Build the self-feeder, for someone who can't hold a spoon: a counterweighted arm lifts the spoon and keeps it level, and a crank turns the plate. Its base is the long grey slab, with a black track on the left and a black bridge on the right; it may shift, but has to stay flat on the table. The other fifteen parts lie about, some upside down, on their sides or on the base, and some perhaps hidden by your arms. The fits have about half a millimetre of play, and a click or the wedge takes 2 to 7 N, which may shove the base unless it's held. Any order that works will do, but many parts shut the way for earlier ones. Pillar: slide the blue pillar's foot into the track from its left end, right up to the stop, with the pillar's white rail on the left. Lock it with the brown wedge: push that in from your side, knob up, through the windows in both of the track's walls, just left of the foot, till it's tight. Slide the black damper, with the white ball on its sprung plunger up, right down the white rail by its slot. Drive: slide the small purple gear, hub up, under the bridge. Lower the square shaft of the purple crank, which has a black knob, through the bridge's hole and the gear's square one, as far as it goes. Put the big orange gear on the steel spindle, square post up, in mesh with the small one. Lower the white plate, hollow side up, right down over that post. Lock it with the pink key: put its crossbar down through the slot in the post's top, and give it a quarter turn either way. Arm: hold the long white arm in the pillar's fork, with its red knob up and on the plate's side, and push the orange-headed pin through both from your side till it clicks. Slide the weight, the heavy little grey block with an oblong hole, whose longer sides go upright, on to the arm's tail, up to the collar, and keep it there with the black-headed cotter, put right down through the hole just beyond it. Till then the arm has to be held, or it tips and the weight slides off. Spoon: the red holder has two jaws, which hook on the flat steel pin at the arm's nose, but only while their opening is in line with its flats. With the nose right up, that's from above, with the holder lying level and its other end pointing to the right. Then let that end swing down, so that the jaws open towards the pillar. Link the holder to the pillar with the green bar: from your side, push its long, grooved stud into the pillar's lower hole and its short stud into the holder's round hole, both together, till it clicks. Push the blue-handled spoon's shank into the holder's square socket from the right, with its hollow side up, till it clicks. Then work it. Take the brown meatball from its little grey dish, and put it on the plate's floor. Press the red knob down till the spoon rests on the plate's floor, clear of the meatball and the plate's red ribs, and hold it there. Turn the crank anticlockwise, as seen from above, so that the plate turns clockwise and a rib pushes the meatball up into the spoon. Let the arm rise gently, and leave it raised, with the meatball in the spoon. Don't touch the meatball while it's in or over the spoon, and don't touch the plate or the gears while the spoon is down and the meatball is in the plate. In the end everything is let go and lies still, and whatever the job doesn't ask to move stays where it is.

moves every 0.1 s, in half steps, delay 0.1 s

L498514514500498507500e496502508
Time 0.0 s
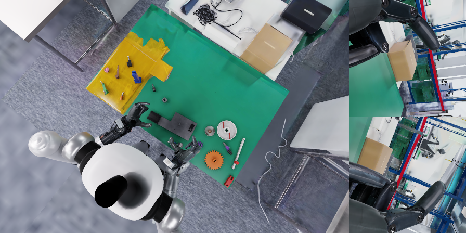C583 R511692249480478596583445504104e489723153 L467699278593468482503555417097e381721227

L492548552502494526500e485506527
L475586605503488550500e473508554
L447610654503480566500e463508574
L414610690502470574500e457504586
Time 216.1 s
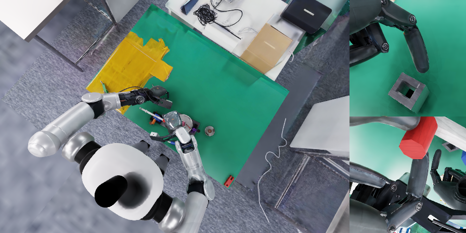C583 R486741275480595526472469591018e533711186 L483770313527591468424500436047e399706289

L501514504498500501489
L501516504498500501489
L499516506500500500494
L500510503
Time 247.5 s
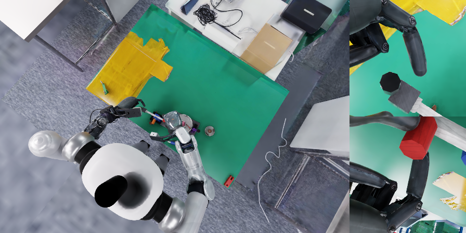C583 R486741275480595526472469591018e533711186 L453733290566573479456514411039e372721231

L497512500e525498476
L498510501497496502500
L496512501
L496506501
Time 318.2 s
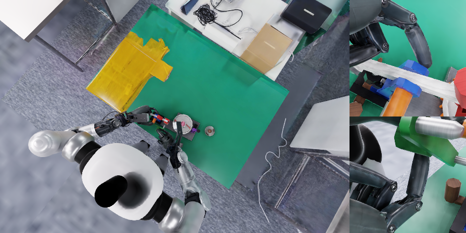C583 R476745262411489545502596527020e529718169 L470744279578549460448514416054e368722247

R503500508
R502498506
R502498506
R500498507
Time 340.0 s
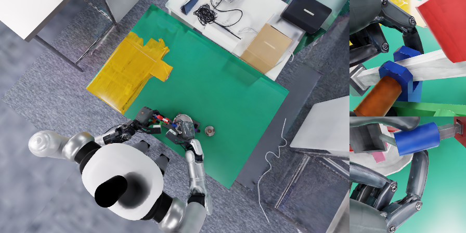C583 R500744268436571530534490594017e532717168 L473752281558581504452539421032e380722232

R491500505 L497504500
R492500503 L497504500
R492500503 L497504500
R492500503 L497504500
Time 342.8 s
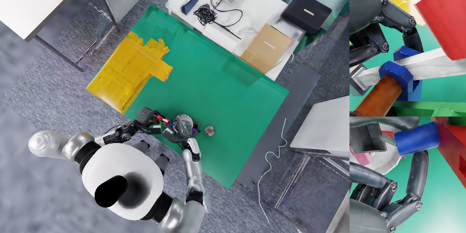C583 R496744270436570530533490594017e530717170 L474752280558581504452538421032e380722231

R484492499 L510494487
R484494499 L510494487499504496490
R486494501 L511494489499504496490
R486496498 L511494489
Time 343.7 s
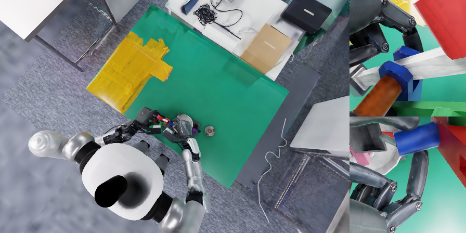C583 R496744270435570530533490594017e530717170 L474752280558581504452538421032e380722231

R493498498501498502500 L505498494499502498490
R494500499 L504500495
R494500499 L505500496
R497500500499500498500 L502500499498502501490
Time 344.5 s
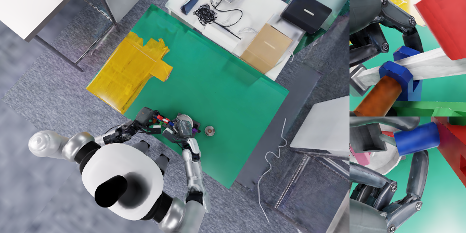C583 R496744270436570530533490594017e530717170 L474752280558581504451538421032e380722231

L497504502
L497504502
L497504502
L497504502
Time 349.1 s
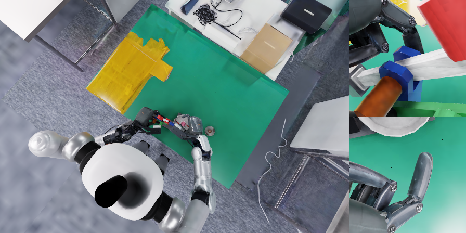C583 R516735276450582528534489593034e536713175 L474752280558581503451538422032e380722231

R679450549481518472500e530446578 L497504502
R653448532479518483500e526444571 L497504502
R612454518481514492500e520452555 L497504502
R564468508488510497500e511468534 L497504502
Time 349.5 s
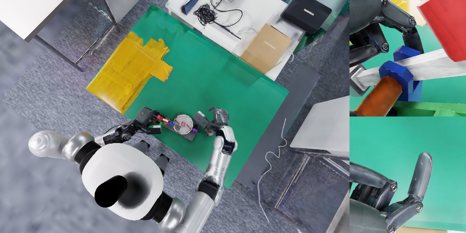C583 R549727283469593520543496590034e542703188 L474752280558581503451538422032e380722231

R522484506e504488515 L497504502
L497504502
L497504502
L497504502
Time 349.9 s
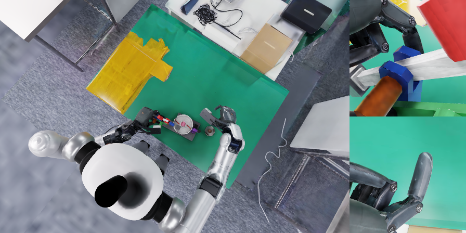C583 R555724284470594517546498589034e543701191 L474752280558581503451538422032e380722231

L497504502
L497504502
L497504502
L497504502
L497504502
L497504502
L497504502
L497504502
L497504502
L497504502
R507554482497502500500e493518485 L497504502
R513676435486508498500e473552452 L497504502
R502774375475508497500e456574423 L497504502
R490688402480504500500e469550446 L497504502
R482614428486500501500e479530463 L497504502
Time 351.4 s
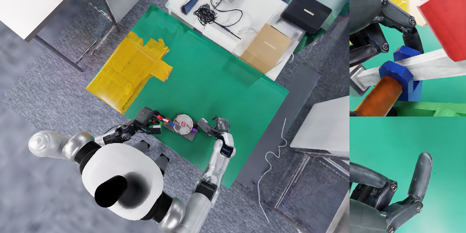C583 R556757270473596509550505587034e538708184 L474752280558581503451538422032e380722231

R495544471e491512485 L497504502
R493530478 L497504502
L497504502
L497504502
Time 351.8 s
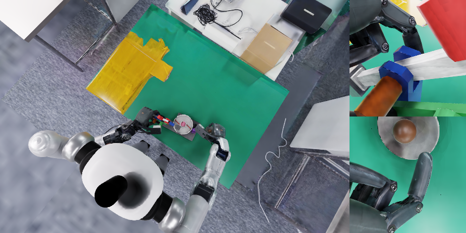C583 R555767264473596506550509586034e536711180 L474752280558581503451538422032e380722231

L497504502
L497504502
L497504502
L497504502
L497504502
L497504502
L497504502
L497504502
L497504502
L497504502
L497504502501498502521
L497504502501498502521
L497504502498498501513
L502494503
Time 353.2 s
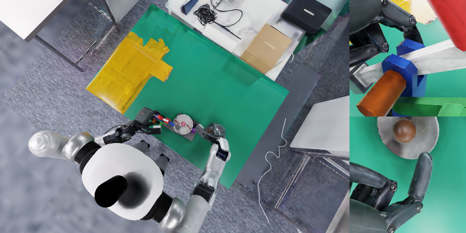C583 R555767264473596506549509586034e536711180 L473753280557582504451537421043e380722231

L502494503
L503494500
L503496500
L492492503
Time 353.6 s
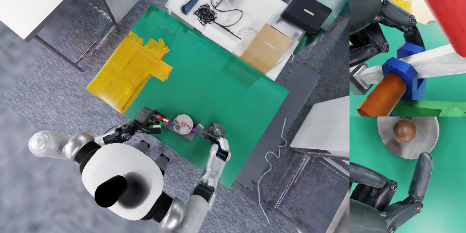C583 R555767264473596506549509586034e536711180 L473752281557582504451537421044e380722231

L482486506
L481490505
L481492505
L476490505
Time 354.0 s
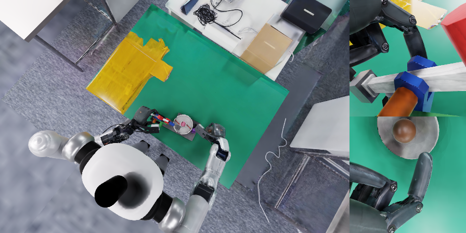C583 R555767264473596506549509586034e536711180 L471750282558581504452538421044e378722231

L481492505
L481492505
L476488505e489496486
L481492505e492496483
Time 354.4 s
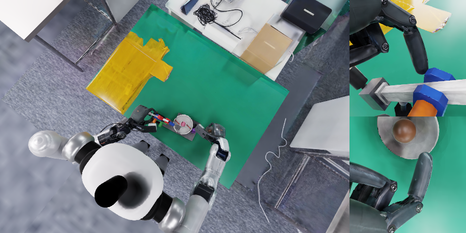C583 R555767264473596506549509586034e536711180 L467748283558582504452538421044e375722231

L488486501497510502500
L493476500496522505500
L492470506498524504500
L495470504496524505496
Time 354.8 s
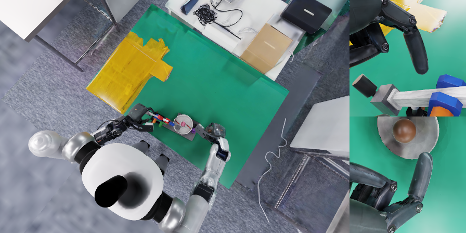C583 R555767264473596506549509586034e536711180 L464744283556583496443534425044e372722233

L498470501496524505500e503504530
L501468502496522505500e509504528
L503470498495524504493
L503470498496526505494
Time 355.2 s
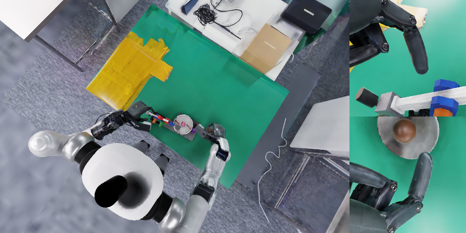C583 R555767264473596506549509586034e536711180 L464739282550585483429529435043e372723240

L504472499496522505500
L507472500496522505494
L508472497496526505494
L506474498498522504500
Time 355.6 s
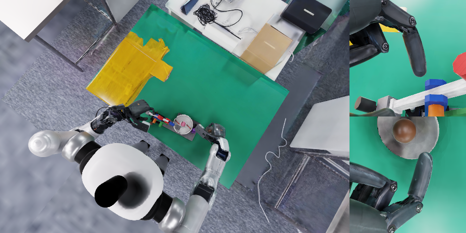C583 R555767264473596506549509586034e536711180 L465734281542586471418523448033e375723248

L509474498496524505500
L512474499495528506500
L512478503496522505500
L510488503497514502500
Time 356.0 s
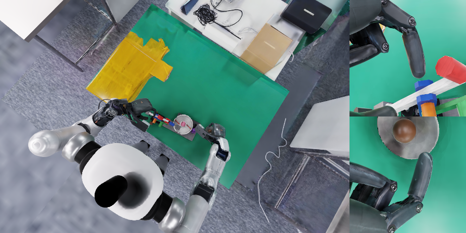C583 R555767264473596506549509586034e536711180 L467729280533586461409518463032e380722257

L508494501497512502500
L507496500497512502500
L510494500500512503500e502488542
L509496498498514504500e500486546
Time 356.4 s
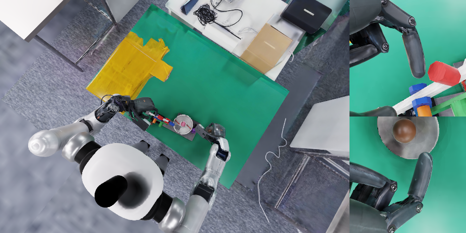C583 R555767264473596506549509586034e536711180 L469727280528586457406516471032e383721262

L507498502498512504500
L503498500498506501500
hold
hold
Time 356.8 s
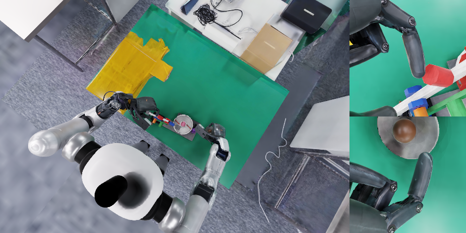C583 R555767264473596506549509586034e536711180 L470727280524586454404514477032e384720268

hold
R508508497
R512514493
R512514493
R512512496
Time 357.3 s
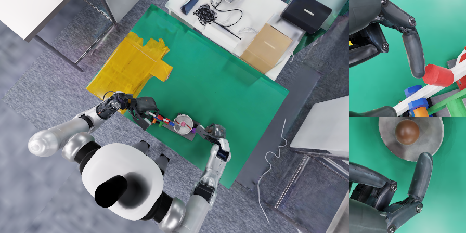C583 R556768263473596506550509586034e536711180 L470727280524586454404514477032e384720268

R512512496
R512512496
R508510497
R508508497499500498495
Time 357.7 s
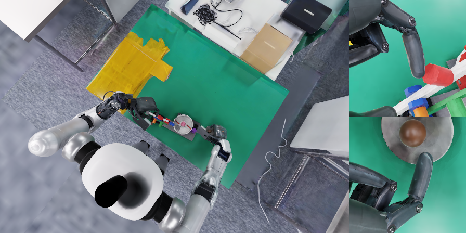C583 R558771262473596506550509586034e537710181 L470727280524586454404514477032e384720268

R506508498499500498495
R506508498
R506506498
R504506499
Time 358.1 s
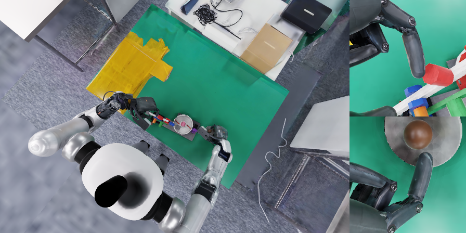C583 R560773261474596506550509586034e538709182 L470727280524586454404514477032e384720268

R504506499
R500504500500500500492
R497502502500500500492
R497502502500500500490
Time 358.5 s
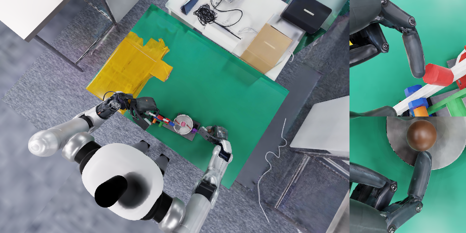C583 R561773261474596506550509586027e538709183 L470727280524586454404514477032e384720268

R498502501500500500494
hold
hold
hold
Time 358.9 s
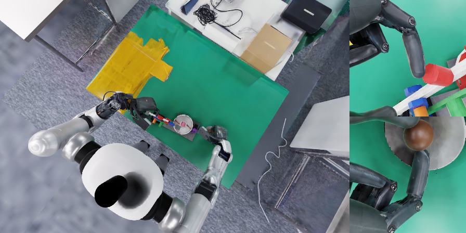C583 R560774261474596506550508586021e538709183 L470727280524586454404514477032e384720268

hold
R498488501
R498476501
R502482499
R503496498
hold
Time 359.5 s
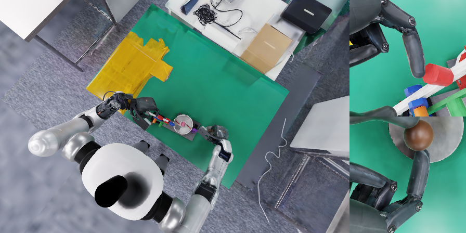C583 R560771262474596506549508586021e538710181 L470727280524586454404514477032e384720268

hold
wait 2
R499474518502494499500e508492507
R489414559504482492500e522474526
R471344600507466482500e538448546
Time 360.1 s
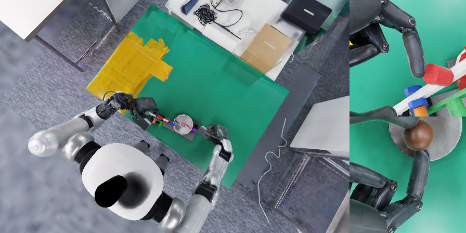C583 R559767264474596504547509588021e539708183 L470727280524586454404514477032e384720268

R450304606506454472500e548428556
R437308579500450467500e547420555
R439348542496456468500e538426544
R461408518496472475500e525450526
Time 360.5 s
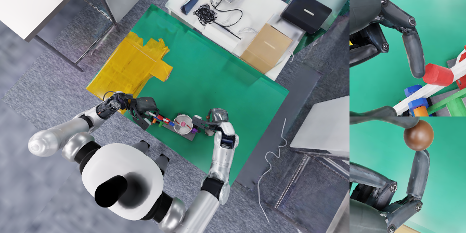C583 R548733281490600500519502598021e547696192 L470727280524586454404514477032e384720268

R485464504497488487500e510478510
R499494498
hold
hold
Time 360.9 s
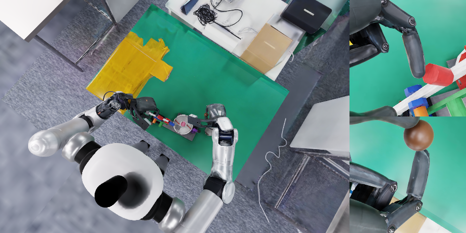C583 R545725282498600498510502599021e549692194 L470727280524586454404514477032e384720268

hold
R482548483499496496500e495520484
R428648439496484488500e485562444
R366726384490474490500e472592411
R399654408490482497500e480560437
R429590431494488502500e486534455
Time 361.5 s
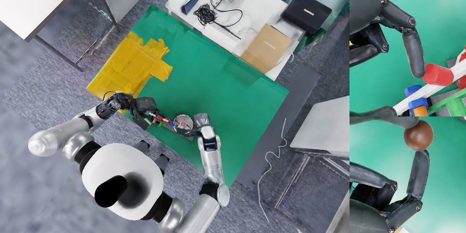C583 R529752269505600495499505600021e547701185 L470727280524586454404514477031e384720268

R469534473e494514479
R480526477
hold
hold
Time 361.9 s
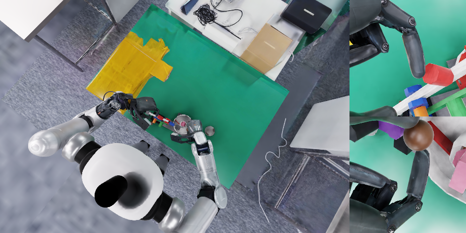C583 R523760263504600494496506600021e545705180 L470727280524586454404514477031e384720268

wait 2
R497504502
R495510504
R492510503
R493512500
R497512500
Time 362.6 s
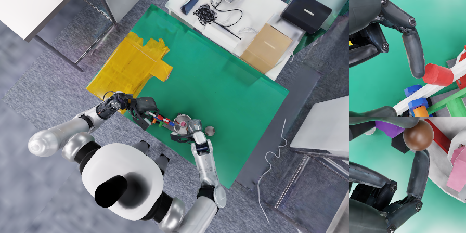C583 R522761264505600495496505600021e544705181 L470727280524586454404514477031e384720268

R498512497
R496510498
R496508498
R496508498
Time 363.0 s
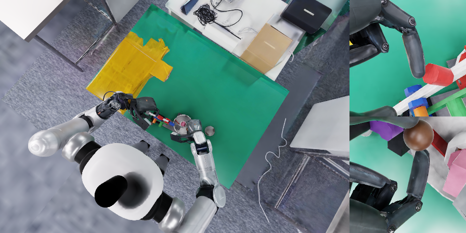C583 R522763264505600495496505600021e544706181 L470727280524586454404514477031e384720268

R497510500
R496512498
R496510498
R496510498
